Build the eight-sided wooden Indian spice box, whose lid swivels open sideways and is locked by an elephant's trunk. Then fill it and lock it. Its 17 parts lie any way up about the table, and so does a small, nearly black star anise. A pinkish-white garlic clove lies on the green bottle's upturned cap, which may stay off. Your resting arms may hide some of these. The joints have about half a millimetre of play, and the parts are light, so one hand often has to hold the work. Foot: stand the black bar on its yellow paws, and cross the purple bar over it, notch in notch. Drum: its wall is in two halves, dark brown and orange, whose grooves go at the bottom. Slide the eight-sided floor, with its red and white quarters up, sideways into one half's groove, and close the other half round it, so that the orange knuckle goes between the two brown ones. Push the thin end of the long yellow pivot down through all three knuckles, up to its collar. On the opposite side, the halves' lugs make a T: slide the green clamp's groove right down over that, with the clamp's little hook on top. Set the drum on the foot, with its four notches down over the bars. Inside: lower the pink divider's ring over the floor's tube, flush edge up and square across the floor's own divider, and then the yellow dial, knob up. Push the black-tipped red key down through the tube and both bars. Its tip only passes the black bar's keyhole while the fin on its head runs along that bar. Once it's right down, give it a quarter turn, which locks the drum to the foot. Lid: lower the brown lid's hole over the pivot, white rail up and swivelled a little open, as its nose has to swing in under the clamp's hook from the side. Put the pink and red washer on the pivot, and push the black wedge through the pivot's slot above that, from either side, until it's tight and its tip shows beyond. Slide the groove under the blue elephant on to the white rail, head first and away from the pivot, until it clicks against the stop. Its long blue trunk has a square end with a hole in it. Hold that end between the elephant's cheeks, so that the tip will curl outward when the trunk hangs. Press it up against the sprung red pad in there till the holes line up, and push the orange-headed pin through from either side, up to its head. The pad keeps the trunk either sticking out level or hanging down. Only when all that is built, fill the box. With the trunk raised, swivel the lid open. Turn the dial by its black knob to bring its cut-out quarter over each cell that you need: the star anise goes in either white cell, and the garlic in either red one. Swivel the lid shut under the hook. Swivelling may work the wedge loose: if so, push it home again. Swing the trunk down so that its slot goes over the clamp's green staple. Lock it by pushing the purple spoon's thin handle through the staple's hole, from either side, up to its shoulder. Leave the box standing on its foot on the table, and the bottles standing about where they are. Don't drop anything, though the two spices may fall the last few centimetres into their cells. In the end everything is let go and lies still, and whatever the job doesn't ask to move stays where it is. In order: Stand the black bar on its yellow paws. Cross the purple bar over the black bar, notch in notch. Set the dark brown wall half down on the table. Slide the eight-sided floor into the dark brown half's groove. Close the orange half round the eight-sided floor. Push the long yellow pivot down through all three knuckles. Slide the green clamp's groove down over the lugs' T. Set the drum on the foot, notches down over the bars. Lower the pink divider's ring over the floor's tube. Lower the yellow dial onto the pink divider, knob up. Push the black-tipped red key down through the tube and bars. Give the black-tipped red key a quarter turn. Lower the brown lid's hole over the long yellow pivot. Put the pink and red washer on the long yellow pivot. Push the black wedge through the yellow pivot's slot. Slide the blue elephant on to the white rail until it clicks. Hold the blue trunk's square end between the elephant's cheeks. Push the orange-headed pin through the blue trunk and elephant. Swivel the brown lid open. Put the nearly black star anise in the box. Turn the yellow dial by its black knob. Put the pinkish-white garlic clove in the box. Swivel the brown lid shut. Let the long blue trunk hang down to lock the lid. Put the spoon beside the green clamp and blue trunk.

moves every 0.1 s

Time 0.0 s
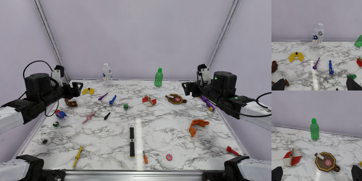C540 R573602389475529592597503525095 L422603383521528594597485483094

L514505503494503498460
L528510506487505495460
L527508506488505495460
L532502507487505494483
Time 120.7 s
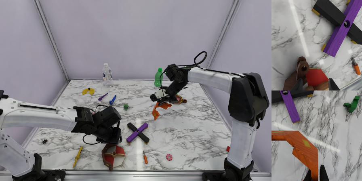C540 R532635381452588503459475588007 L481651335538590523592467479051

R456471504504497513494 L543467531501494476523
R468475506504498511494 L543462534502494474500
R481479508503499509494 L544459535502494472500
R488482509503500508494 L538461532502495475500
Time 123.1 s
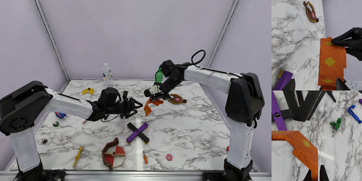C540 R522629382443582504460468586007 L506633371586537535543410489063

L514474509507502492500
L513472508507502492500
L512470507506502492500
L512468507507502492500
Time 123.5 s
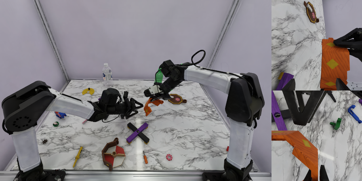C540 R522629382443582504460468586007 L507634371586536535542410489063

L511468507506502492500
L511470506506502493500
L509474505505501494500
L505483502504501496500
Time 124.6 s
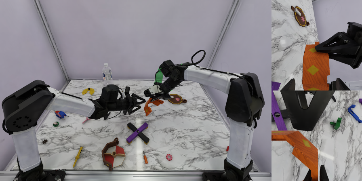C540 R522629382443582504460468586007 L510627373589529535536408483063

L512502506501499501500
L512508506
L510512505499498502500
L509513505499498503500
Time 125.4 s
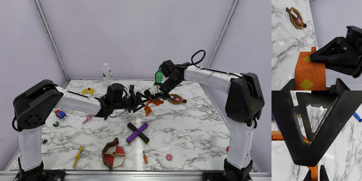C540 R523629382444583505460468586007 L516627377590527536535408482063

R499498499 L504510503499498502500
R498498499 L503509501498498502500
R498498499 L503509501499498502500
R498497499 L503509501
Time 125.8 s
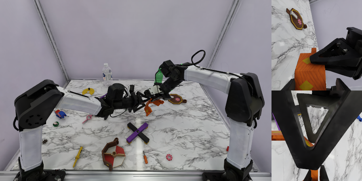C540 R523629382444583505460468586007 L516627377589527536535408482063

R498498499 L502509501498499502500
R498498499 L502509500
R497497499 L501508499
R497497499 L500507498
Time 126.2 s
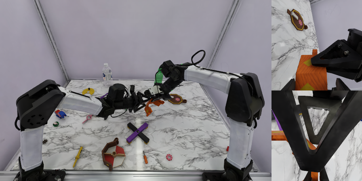C540 R523629382445583505460469586007 L517627378589527537535408482063

R497497500 L500506498
R498497501 L500506498
R498497500 L500506498
R498497500 L499506498
R497497500 L499506498
R497496501 L499505498
R501499501
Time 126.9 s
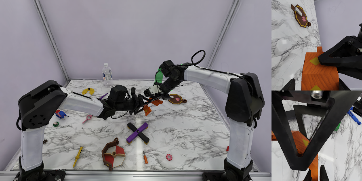C540 R522628382441581503460468586007 L518631376588531536538409485063

R504501501 L497493503
R504501501501501497494 L498492503
R504501501501501497494 L499492502
R504501501 L499492501
R504501501 L499492501
R504501501 L499492501
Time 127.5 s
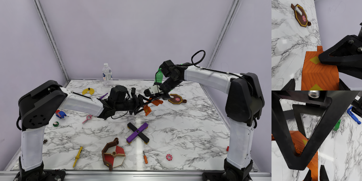C540 R522629382442581504461468586007 L518631376588531535538409485063

R503501501 L499493501
R503500500 L499494501
L498495501
L498496501
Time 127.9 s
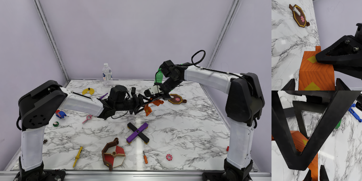C540 R523629382443582505461468586007 L518630376589529535537408484063

L498496501
L498497501
L498498501
L498500501
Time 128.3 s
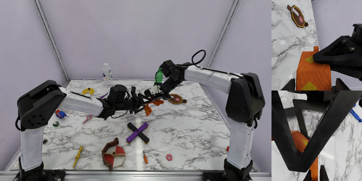C540 R523629382444582505461468586007 L518629376589528536536408483063

L498502501
L498503501
L499503501
L499503500
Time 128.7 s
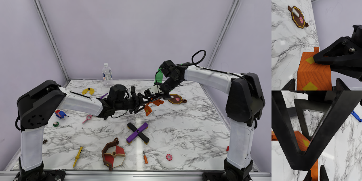C540 R523629382444582505461468586007 L518629376589528536536408483063

L500502500500500501476
L500502500500500501476
L500502500500500501485
L501500500501500500492
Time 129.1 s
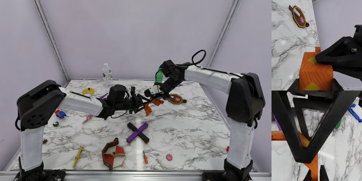C540 R523629382443582505461468586007 L517629376589529536537408484049

L501500500501500500492
L501500500501500500492
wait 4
R499500501500500500514
R499500501500500500513
R499500501500500500511
hold
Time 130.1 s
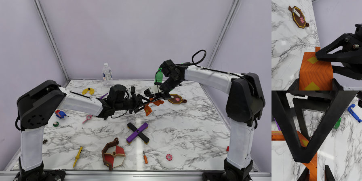C540 R523628382443582505461468586018 L517629376589529536537409482049

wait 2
R501501501
R503501501
R506497501
R508494499
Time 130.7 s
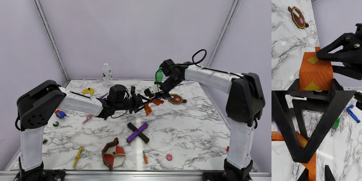C540 R522627382443582505460467586018 L518629376589528536537409482049

R513487498 L499505501505498505490
R518481498 L497509503511496510490
R516483497 L495512505516496515490
R511487496 L493515506519495519490
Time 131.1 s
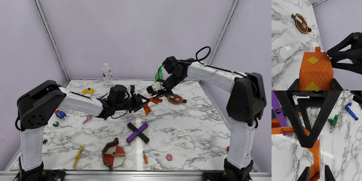C540 R526624384444583506461467586018 L516630379585530542543413475048

R506492494 L492517504520496521490
R503495494 L491516504521496523490
R502496495 L489514504521497524490
R502495496 L487514504521497525490
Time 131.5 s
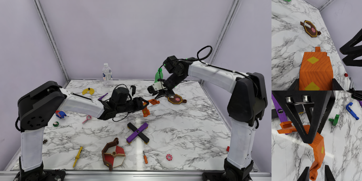C540 R527623383444583505460468586018 L515634380578537551559429462048

R502495496 L486512504521497525490
R501496497 L486509503521498525490
R501498499 L485508502520498525490
L484507502519499526490
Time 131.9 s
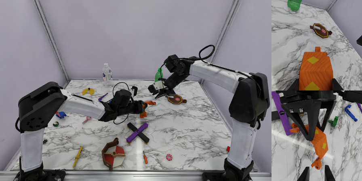C540 R527622382443582505460467586018 L512637381568542560573451452048

R501503500 L483506501519499527490
R500503500 L482505501518499527490
R496502499494506501500 L481503500518499527490
R493501499488512502500 L481502500517500528490
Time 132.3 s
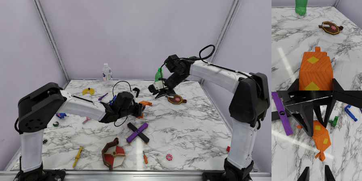C540 R527621382443582505462469587018 L509639381558546567581477446048

R490501499483518502500 L480502499517500528490
R488500499480521502500 L479502499516500529490
R486503500478522502500 L479502499515500529490
R486508499476523501500 L478502498515500530490
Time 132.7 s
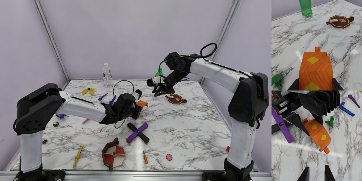C540 R525618383441580504479480596018 L505640381547548574582505444048

R485511498475523501500 L477501498514500530490
R485510497475523501500 L477500497514500530490
R485508497475523501500 L477499497513501530490
R485508498475523500500 L476499497513501531490
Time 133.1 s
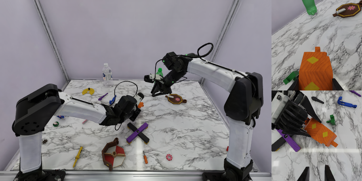C540 R523618383440580501500499600018 L501641381537548580577532445048

R484508498475522500500 L476499496512501532490
R484509497475522500500 L475498496511500532490
R485510496475522499500 L475498495511500532490
R485510496475523499500 L475496495510500532490
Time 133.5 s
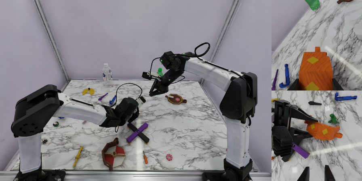C540 R520617383439579497520519596018 L497641380526548584564557448048

R485509496475523499500 L476495495510500532490
R484509497475522499500 L476494494509500533490
R485509497475522499500 L477493493509500533490
R484509498475522498500 L478492492509500533490
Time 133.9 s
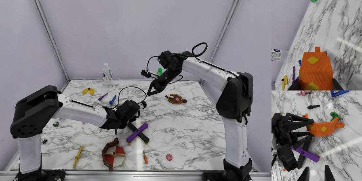C540 R517616382438578494539537584018 L493641378515546588545576453048

R485510496474522498500 L480490491508500533490
R485510496474522497500 L481489491507500533490
R485511495474522497500 L484488489507499533490
R486511496475522497500 L488485489507499533490
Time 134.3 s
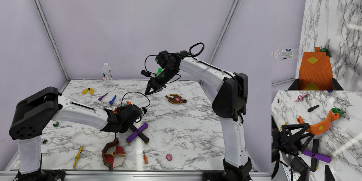C540 R515616382437577491554552565018 L490640375504544590520588457048

R485511496475521497500 L492483487507499532490
R485510496475521497500 L494486485506499533490
R485510497475521496500 L494491482505499535490
R485510496474521496500 L495495480505499537490
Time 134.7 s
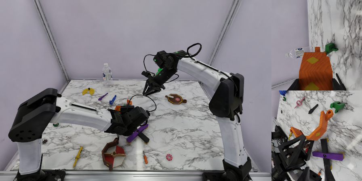C540 R512616381436576488566563542018 L492635370497538592499592462048

R485511495474521495500 L496495478506500538490
R486511495474521495500 L497492477507500539490
R486512494474521495500 L498487477508500538490
R486512494474521494500 L500483476510501538490
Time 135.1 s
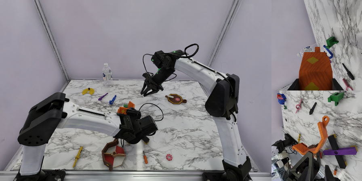C540 R510615380435574484573567515018 L496633363491532594473590467048

R482518494477518495500 L500481477511502538490
R478523493480516495500 L500480477512503538490
R481524494485511496500 L498485492511502534490
R485522497490507497500 L496489505509501529490
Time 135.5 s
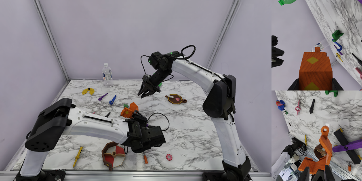C540 R506616378434573482575566495018 L500629356490523597450583475048

R491521500493504497500 L493493516507500522490
R494521502495502497500 L491496522506499516490
R494521501496501497500 L487498523505498513490
R496519501497501497500 L489493518505497509490
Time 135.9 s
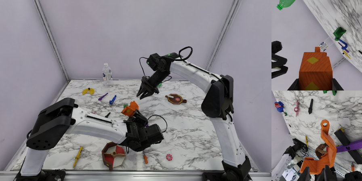C540 R505619378435573481576564490018 L500632361489519598439576478048

R497513500 L491485514505497505490
R498505499 L491483511505497504490
L487485512504497504490
L485486514504497505490
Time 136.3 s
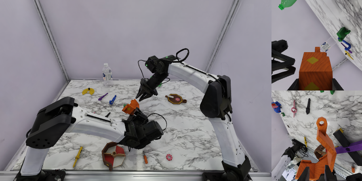C540 R504621378436574480576564489018 L500631363490517598439576480048

L484486514504496505490
R502500501 L487487512504497504490
R502499501 L489488509503497503490
R502500501 L489489506502497504490
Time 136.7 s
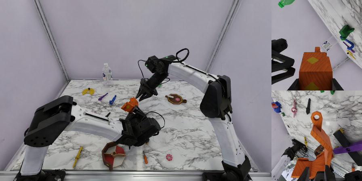C540 R504622378436574480576564489018 L499630365490516598438576482048

R502499501 L489490505502497503490
L488491504502496504490
L488491504502496503490
L488492504501496504490
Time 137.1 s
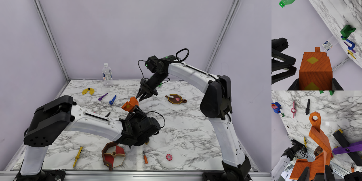C540 R504622378436574480577563489018 L499629366490515598438576482048

L488492504501497504490
L491494502501497504490
L495498500501498503490
L498502499
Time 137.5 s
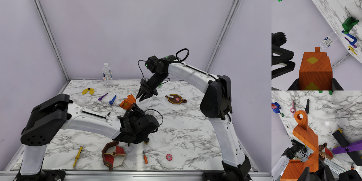C540 R504622378436574480577563488018 L496626367486513598437575481048

L500503499
R499498500 L502503499
R499498501 L502503499
R499498501 L502503500
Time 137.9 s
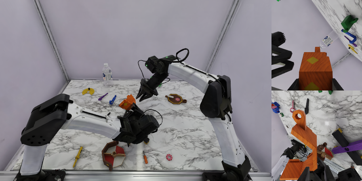C540 R504622378436574480577563488018 L496626367486513598436574481048

R499498501 L503502500
L503502500
L503502500
L503502500
L503502500
R495505499500499501500 L502502500
R491509499501499502500 L502502500
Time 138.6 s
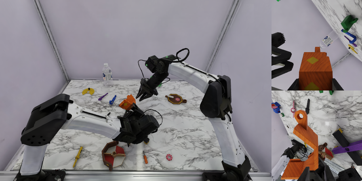C540 R504621378436574480577563489018 L496627367486513598436574481048

R487513498 L502502500
R489513497 L502501500
R490514496
R492512497
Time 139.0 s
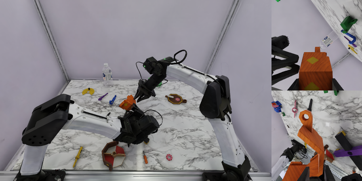C540 R501623378435573481576565492018 L496627367486513598436574481048

R493514498
R493515496
R493516496
R493516496
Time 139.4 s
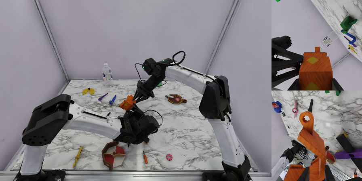C540 R499625377435573481575565491018 L496628367486513598435574481048

R494515496
R494514496 L501498499
R494513496 L502497499
R494512496 L502496500
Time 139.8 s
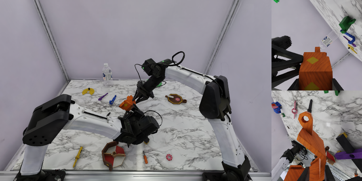C540 R499625377435573481575565490018 L496628367486514598434573480048

R495512496 L502496500
R495510497 L502495500500501497490
R496508497 L503493500501501495490
R496505497 L502491500502500494490
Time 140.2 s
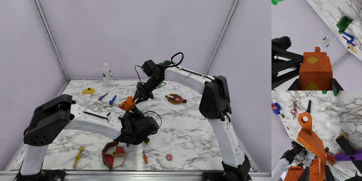C540 R499627378434573481575565490018 L495630367485515598433571479048

R496505496 L502491500502500495490
R497504495 L502491500502500495490
R498505495 L502491500502500495490
R498505494 L502492500502500495490
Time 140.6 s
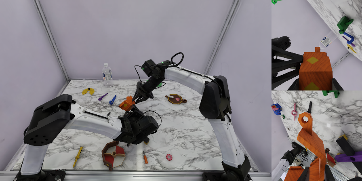C540 R499627378434573482575565490018 L495629368485514598433572479048

R498505494 L502492500501500496490
R497506494 L502492499501500496490
R497506494 L501492499501500497490
R497506494 L501493499501500497490
R497506494 L501493499501500497490
R497506494 L501493499501500497490
R497506494 L501493499501500497490
R497506494 L501493499
R497506494 L501493499
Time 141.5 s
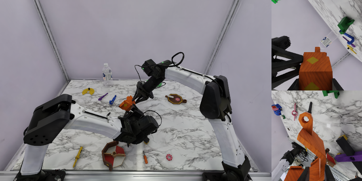C540 R499626378434573483575565490018 L496629368485514598434573480048

R497507494 L501494500
R497508494498498499500 L501495500
R497509494497498499500 L501496500
R497510494497498499500 L501497500
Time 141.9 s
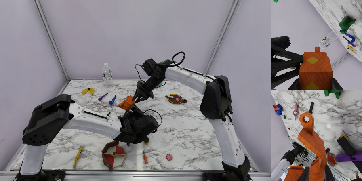C540 R499625378434573483575566490018 L496628368485514598435573480048

R497510494497498499500 L501498500
R497510494497498499500 L501498500
R497510494497498499500 L501498500
R497511494497498499500 L501498500
R497511494497498499482 L501498500
R497511494497498499482 L501498500
R496510494497498499491 L503500499
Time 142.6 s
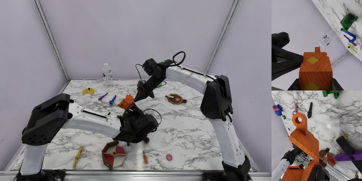C540 R499625378434573483575565490000 L495627368484513598436574480048

R494510493498498499500 L504503498
R494510493497498499500 L504503498
R494511493498498499500 L504503499
R494510493498497499500 L504503498
R494511493498497499500 L504503498
R494511493498497499500 L504503498
R494511493497498499500 L504503498
R494511493497498499500 L504503498
R494511493497498499500 L504503498
R494511493498497499500 L504503498
R494511493498497499500 L504503498
R494511493498497499500 L504503498
R494511493497498499500 L504503498
R494511493497498499500 L504503498
R494511493497498499500 L504503498
R494511493498497499500 L504503498
R494511493498497499521 L504503498
R494511493498497499521 L504503498
R494511493497498499518 L504503498
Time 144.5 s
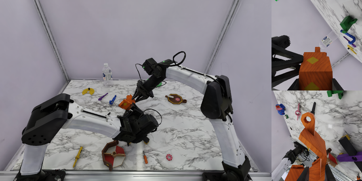C540 R498624379432572483573567491020 L495627368485514598436574480048

R498514492496498497500 L502501499
R498515492497498496500 L502501499
R498515492497498496500 L502501499
R499515492496498496500 L502501499
R504510494496499496500 L502501499
R509504497496499496500
R513500498496499496500
R517494499497499496500
